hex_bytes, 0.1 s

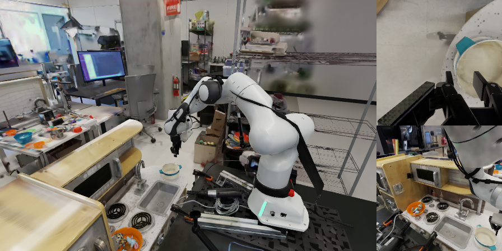R -83 752 1152, 2 100 -1, -34 0 -94, 33. Camera 894, 0 42 91, 100 0 0

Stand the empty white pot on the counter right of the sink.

800800800800800800A0F
